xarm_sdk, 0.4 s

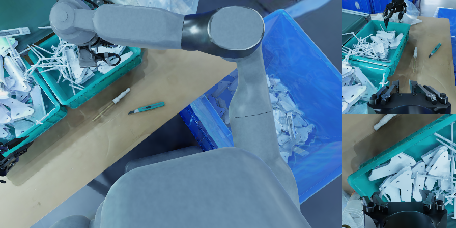R 571 110 124, 34 0 -94, 9 100 3, 79. L 290 361 181, 51 -57 -64, -75 -67 0, 21. Camera 109 -25 857, 23 -6 -97, -23 -97 0
right.set_servo_cartesian([570.9, 110.4, 124.5, 178.4, 19.6, 174.4])
right.set_gripper_position(767)
left.set_servo_cartesian([290.0, 360.8, 180.6, -179.8, -50.1, -48.4])
left.set_gripper_position(207)

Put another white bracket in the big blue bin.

right.set_servo_cartesian([582.4, 114.9, 89.7, 179.0, 19.3, 174.6])
right.set_gripper_position(770)
left.set_servo_cartesian([290.1, 360.8, 180.4, -179.7, -50.0, -48.5])
left.set_gripper_position(213)
